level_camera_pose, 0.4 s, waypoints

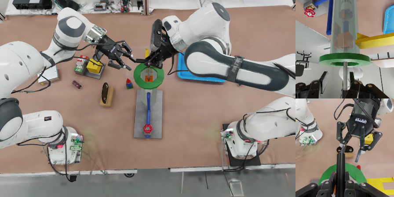R -10 665 432, -61 80 4, 7 0 100, 17. L -86 729 460, 78 47 -41, 47 0 88, 41. Camera 1120, -2 93 37, 100 2 0
R498666358439580504507500600017 L478682365578547459547500588041

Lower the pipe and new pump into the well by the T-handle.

R498668355439579504506499600000 L478682365578547458547500588040
